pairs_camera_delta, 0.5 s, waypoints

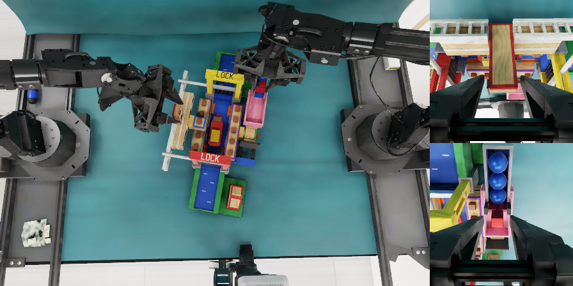R 119 -149 668, 0 22 98, 99 17 -3, 30. L -99 -81 677, 51 26 82, 17 -96 20, 43. Camera 800, 0 -21 -98

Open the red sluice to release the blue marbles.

R: position x=+1 y=+0 z=+2 rotation rx=+0.0 ry=-0.1 rz=+0.1 grip=-30 | L: position x=+0 y=+0 z=+0 rotation rx=+0.1 ry=+0.0 rz=+0.0 grip=+2
